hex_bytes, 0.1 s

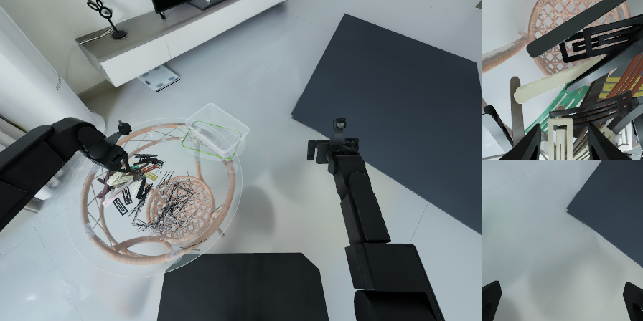R 296 526 384, 9 54 83, 99 -14 -2, 99. L -365 550 295, 17 98 -7, 88 -18 -43, 37. Base. Camera 582, 2 86 51, 100 -2 0

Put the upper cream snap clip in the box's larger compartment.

800800800800800800021800800800800800800A23800800800
